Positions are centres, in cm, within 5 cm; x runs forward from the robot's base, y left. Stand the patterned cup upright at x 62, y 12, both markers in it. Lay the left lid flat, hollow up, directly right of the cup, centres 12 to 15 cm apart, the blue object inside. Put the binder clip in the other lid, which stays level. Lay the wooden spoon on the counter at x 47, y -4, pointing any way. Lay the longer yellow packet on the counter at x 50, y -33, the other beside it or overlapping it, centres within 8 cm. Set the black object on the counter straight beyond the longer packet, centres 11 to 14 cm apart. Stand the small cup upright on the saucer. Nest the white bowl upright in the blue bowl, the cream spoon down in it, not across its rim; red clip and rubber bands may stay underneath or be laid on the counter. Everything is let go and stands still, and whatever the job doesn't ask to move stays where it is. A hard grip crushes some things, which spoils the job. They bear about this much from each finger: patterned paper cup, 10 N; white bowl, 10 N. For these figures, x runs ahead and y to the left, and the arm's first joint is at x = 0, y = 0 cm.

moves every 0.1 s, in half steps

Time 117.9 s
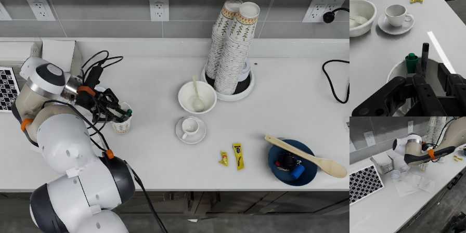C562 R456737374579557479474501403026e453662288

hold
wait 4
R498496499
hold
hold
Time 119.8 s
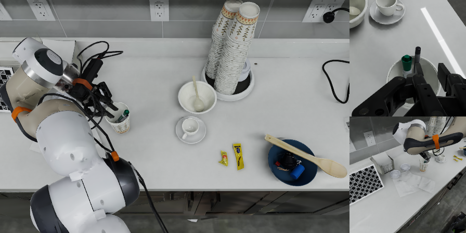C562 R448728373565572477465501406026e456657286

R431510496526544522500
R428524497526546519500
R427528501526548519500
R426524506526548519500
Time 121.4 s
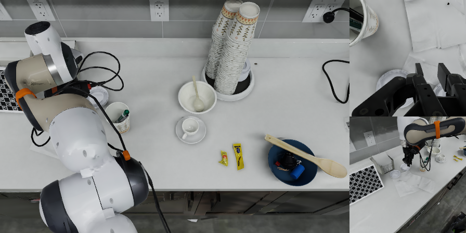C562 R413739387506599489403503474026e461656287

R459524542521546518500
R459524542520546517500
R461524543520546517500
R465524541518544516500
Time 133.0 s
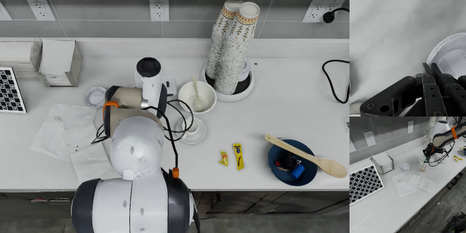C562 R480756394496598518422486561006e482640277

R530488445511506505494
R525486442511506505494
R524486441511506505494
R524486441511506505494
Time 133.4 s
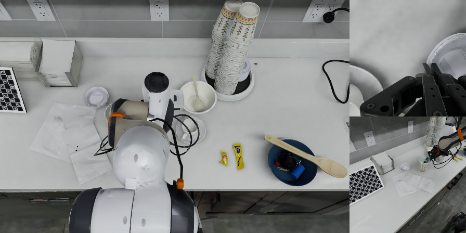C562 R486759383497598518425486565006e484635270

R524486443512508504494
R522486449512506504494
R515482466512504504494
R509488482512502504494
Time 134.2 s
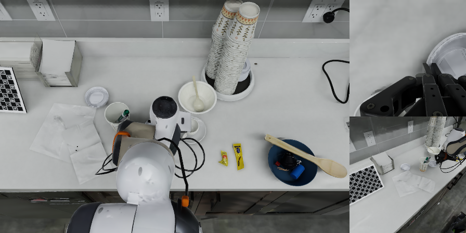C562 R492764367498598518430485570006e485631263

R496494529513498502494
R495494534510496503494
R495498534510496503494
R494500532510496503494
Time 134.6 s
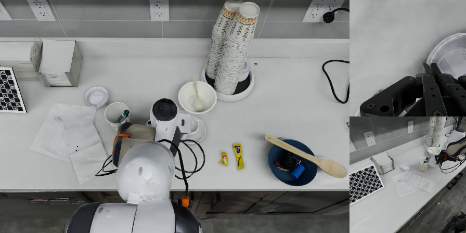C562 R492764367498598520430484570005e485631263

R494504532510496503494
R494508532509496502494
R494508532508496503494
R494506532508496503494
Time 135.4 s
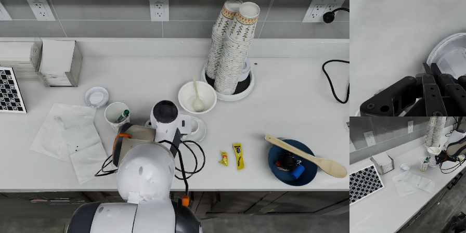C562 R492765367497598521430483569010e485631264

R495504531506496502514
R495498531506498502505
R497492525
R499492519
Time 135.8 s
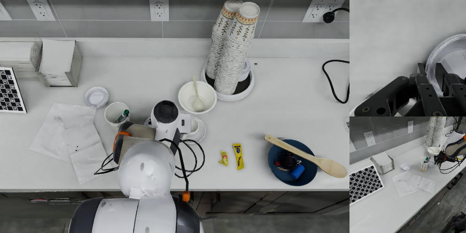C562 R492766370496597523429481568019e485632266

R501492513
R501494508
R499494504
R499494502
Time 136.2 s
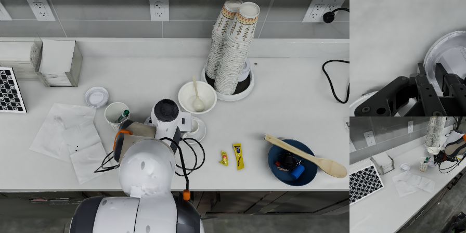C562 R492766372496597523429481568019e485632266

R498496499
R500496497
R500498497
R500498497
R500498497
R500498497
R500498497
R500498497
R500498497
hold
hold
hold
R500498497
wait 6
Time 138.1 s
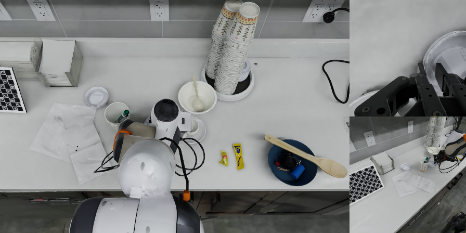C562 R492765371496597524429480568019e485632266

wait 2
R502472501
R503442500
R525406493497510500520
R546382484494518501520
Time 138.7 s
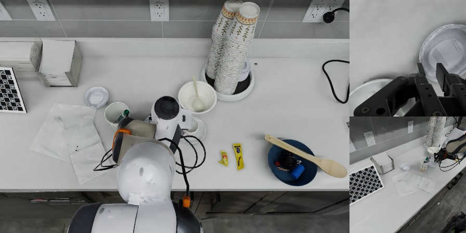C562 R493758372496597525431479569026e485630262

R567380477492526501518
R577388477489530502508
R577410477487530501500
R574430480487528501500
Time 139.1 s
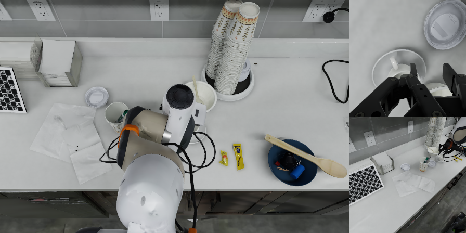C562 R503741369497597524441479578040e486625251

R577450482487528501500
R582460483488526499500
R587470482488528499500
R592474483488528499500
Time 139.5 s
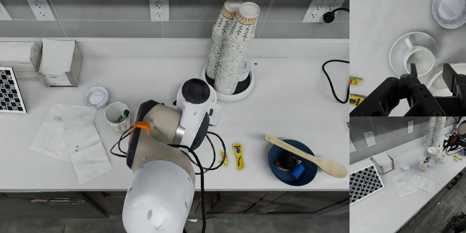C562 R514735367499598522452480586040e488624248

R592480483487528501500
R595484483487528501500
R595490483488526499500
R595496485488526499500
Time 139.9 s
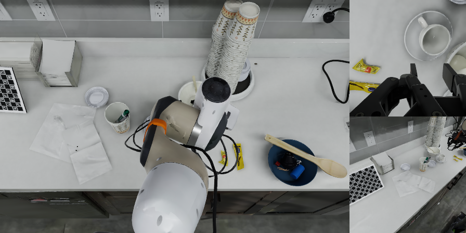C562 R526733363499598519464482592040e490624247

R595502485488526499500
R595504488487526501500
R599506490487526501500
R599508490487526501500
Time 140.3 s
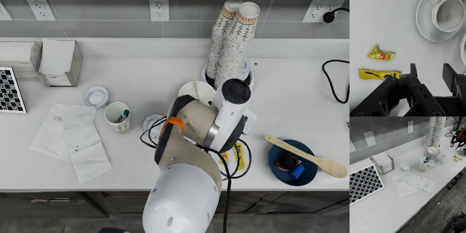C562 R539732360501599517476484596040e492624248

R599508493487526501500
R598508492487526501500
R596508494489526502500
R596508494489526502500
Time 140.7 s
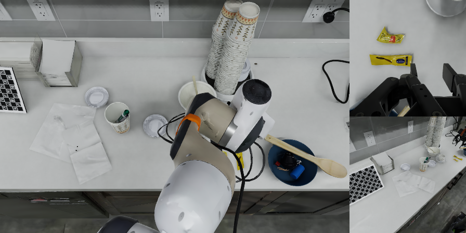C562 R552732357502599514487486598040e495626251

R596508494488528503500
R596508494488528503500
R595508495489528505500
R595508495489526505500
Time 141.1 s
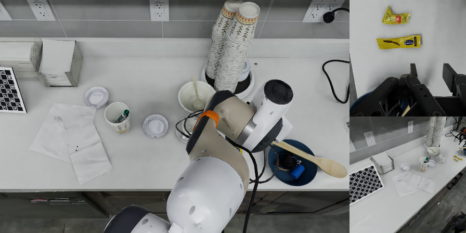C562 R565732354503599512500488599040e498628254

R595508495489526505500
R596508494489526505500
R596508494489528505500
R596508494488528503500
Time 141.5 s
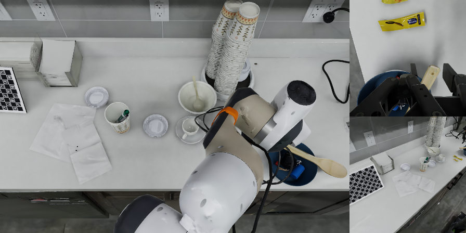C562 R578732352502600509512490599040e502631258

R596510494488528503500
R597510497489526505500
R597510497489526505500
R598510495489526505500
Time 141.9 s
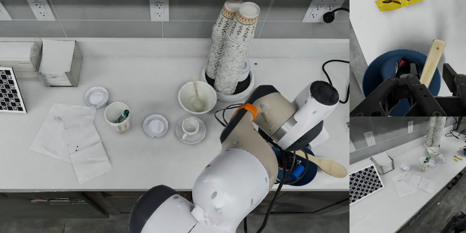C562 R591732349502600507524493597040e507635263

R596510494488526503500
R590510496489524505500
R572512500490520503500
R562512501490518503500
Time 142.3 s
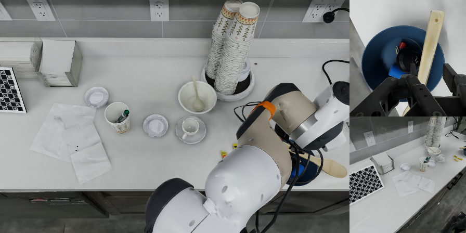C562 R602732347501600505534495594040e512640267

R552512501490516503500
R546510501490514503500
R540510502492512501500
R536510502493510502500
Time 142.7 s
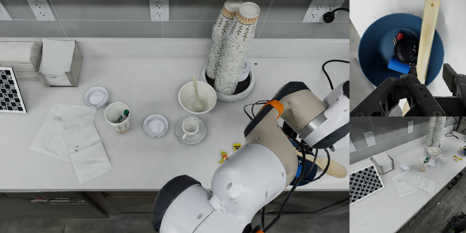C562 R608732347501600503539496592040e515643269

R530510500493510502500
R528510498493510502500
R528510498492510504500
R526510499492508504500
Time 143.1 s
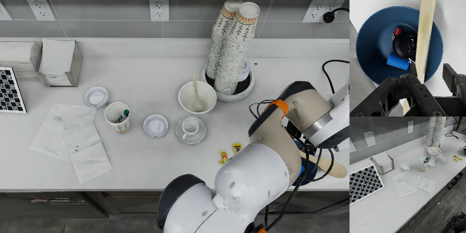C562 R611732346500600503542497591040e517645270

R522510501493506502500
R516512502493506502500
R509512502493504502500
R506510502493504502500
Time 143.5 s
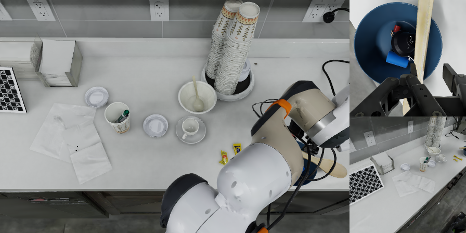C562 R612732346500600503543497590040e518647271

R506510502493504502500
R507510500493504502500
R507510500494502501500
R507506500
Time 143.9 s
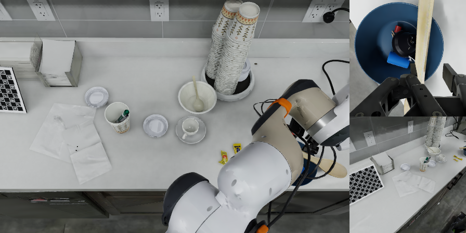C562 R613733346499600500544500590040e519648272

R504502501
hold
hold
R500496497
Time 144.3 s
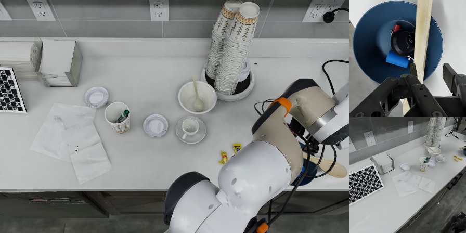C562 R613733347499600500544500590040e520650272

hold
hold
hold
hold
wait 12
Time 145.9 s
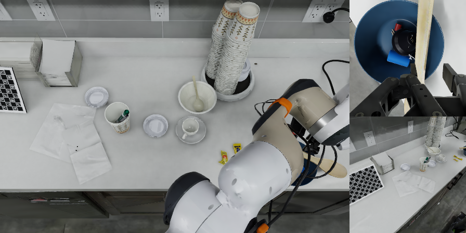C562 R613733346499600500544501590040e520649272

hold
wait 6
R504520498501504498500
R506540495501506498500
R509558492501508498500
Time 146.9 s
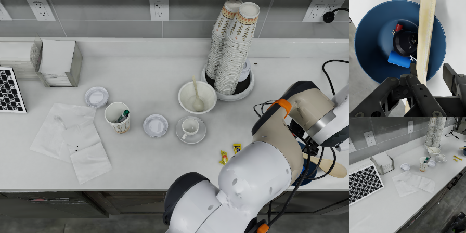C562 R613736345499600499544501590040e520649272

R510566493501510498500
R510556497501510498500
R509550504503510500500
R508544509503508500500
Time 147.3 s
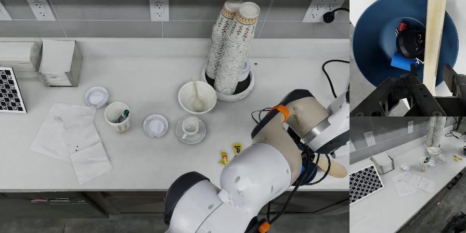C562 R613743343499600498546502589040e520650273

R509536512503506500500
R511532513504506498500
R511530513506506499500
R511526513506506499500
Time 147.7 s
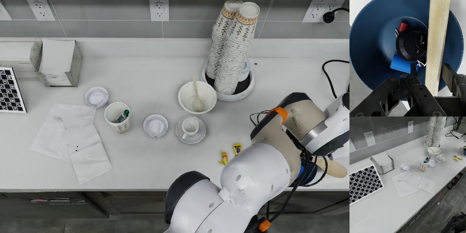C562 R613746342500600498547502588040e520651273

R508526513504506501500
R509526514504506501500
R509526514504506501500
R511524515506506499500
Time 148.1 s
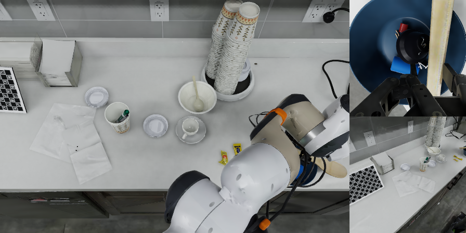C562 R613749342499600498547502588040e520651274

R511520515506506499500
R509516514506506499500
R508514513504506501500
R508514513504506501500
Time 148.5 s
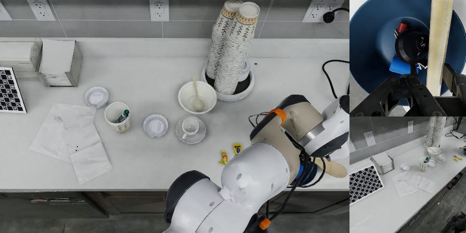C562 R613749343500600498547502588040e521651274

R508514513504506501500
R509514512
R508512509
R506512505
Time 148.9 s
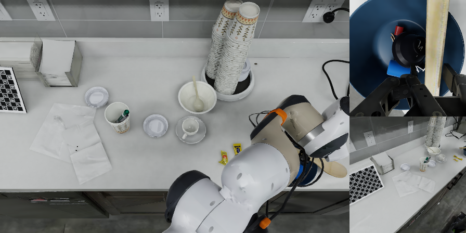C562 R613751344499600500549501587040e521652274

R509506504
R510496503
R509486502
R503486500
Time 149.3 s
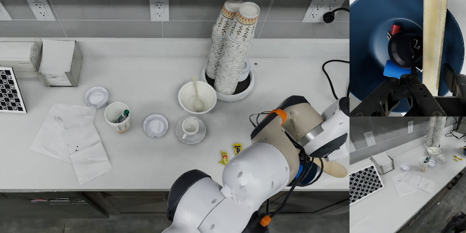C562 R615752344500600500549500587040e522654275

R500490497
R495494496
R492498494
R492498494
R492498494
R492498494
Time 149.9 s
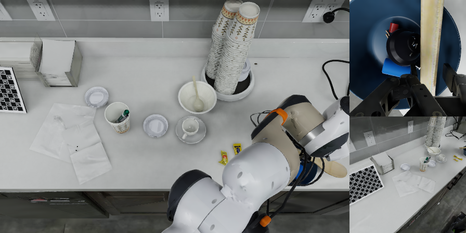C562 R615751345500600500549500587040e522654275

R494498495
R494498495
R495496496
R497496498
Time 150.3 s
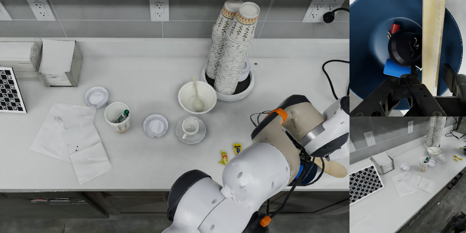C562 R615751344499600500549500587040e522654275

R497498498
hold
hold
hold
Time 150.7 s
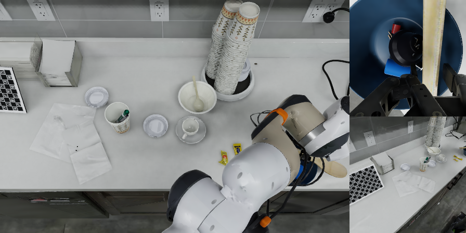C562 R614751344499600500549501587040e522653275

hold
hold
R499500502501498498460
R500500503501498498460
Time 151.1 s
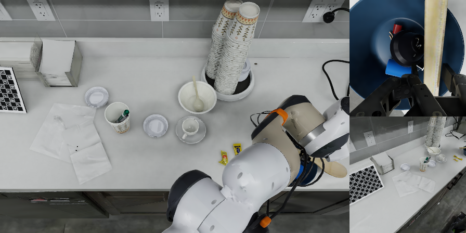C562 R614751344499600500550501587032e521653275

R500500503501498498462
R500500503501498498473
R502500504501498498477
R503500502501498498477
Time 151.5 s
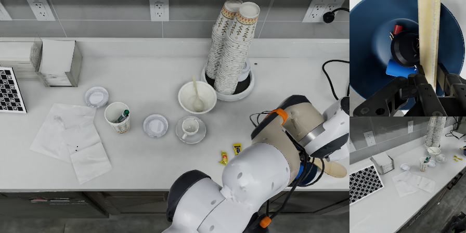C562 R614751344499600500549501587023e521653275

R503500502501500498477
R503500502
hold
hold
